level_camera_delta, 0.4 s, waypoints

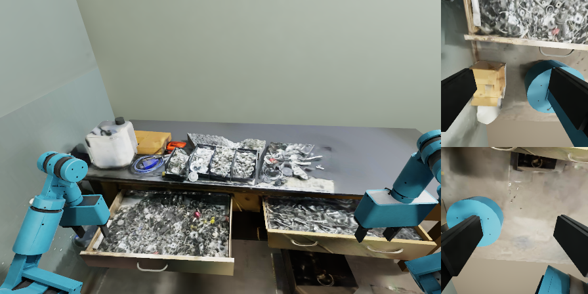R 413 525 323, 1 100 -1, 100 -1 4, 72. L -423 635 403, 1 100 -2, 100 -1 3, 72. Base. Camera 706, 0 58 81, 100 0 0

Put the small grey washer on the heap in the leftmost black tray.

R500500500500501500500 L500500500501500500500 B520498481
